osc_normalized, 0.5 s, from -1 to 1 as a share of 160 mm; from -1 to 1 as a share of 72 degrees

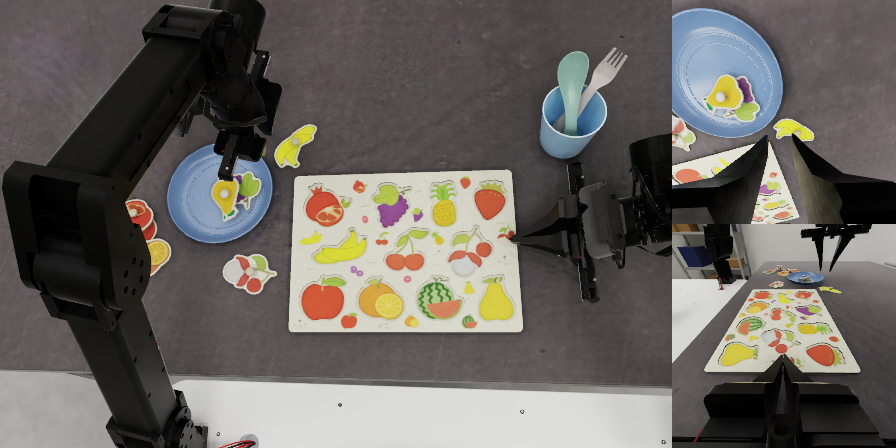R 264 -112 28, -3 91 -41, 100 3 -1, 0. L 390 216 66, 4 -5 -100, 97 -23 5, 28. Camera -3 1 842, 33 14 -93, 4 -99 -13

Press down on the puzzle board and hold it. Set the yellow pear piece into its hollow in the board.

[0.000, 0.000, 0.000, 0.000, 0.000, 0.000, 1.00, -0.347, 0.380, -0.081, -0.187, -0.080, 0.063, 0.22]
